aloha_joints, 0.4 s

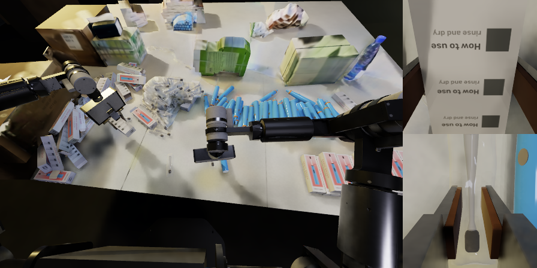R joints 22 77 -2 -104 93 86 85, 477 -187 50, 31 3 -95, 11 -99 0, 13. L joints -44 82 39 -75 -141 78 79, 632 254 103, 0 0 -100, -82 57 0, 49. Torso joints 320. Base. Head 0 46. Camera 208 -176 686, 52 5 -85, 2 -100 -5
[-0.763, 1.432, 0.688, -1.315, -2.459, 1.369, 1.379, 0.66, 0.382, 1.348, -0.040, -1.817, 1.628, 1.496, 1.482, 0.18, 0.320, 0.000, 0.000, 0.000, 0.001, 0.798]

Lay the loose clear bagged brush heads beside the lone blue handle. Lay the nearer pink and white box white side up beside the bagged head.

[-0.763, 1.432, 0.688, -1.315, -2.459, 1.369, 1.379, 0.63, 0.382, 1.341, -0.041, -1.826, 1.626, 1.495, 1.488, 0.00, 0.320, 0.000, 0.000, 0.000, 0.000, 0.797]
